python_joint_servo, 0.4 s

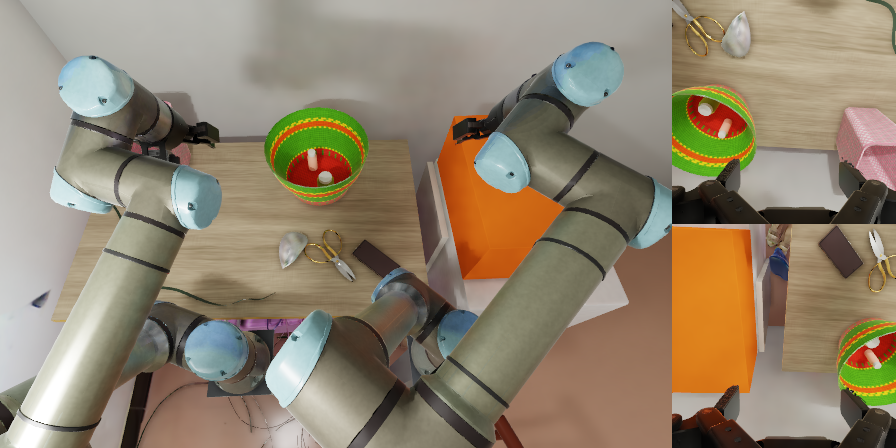R joints 46 -128 112 -95 -70 -41, 370 -310 516, 47 2 -88, -2 100 1, 88. L joints 69 -125 113 -105 -80 -20, 389 302 509, 47 1 -88, -4 100 -1, 87. Camera -130 3 1082, 48 -1 -88, -4 -100 -1
right.servo_j([0.800, -2.226, 1.947, -1.654, -1.227, -0.718])
right.gripper.move(0.088)
left.servo_j([1.201, -2.177, 1.972, -1.834, -1.402, -0.356])
left.gripper.move(0.087)

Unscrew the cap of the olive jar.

left.servo_j([1.071, -1.964, 2.004, -1.929, -1.380, -0.624])
left.gripper.move(0.078)
